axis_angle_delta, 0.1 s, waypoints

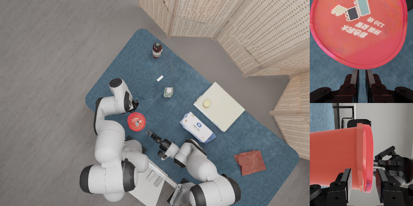R 180 228 119, 2 100 2, 0 -2 100, 28. L 231 410 137, -25 -38 -89, -84 55 0, 9. Camera 312 287 1433, 4 2 -100, 60 -80 0

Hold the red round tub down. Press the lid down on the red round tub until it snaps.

right position: 0.0 0.0 0.0; rotation: -0.90 0.40 -0.18 0.4; gripper: 2.7
left position: -0.3 -0.5 0.0; rotation: 0.49 -0.20 0.85 0.5; gripper: 0.9
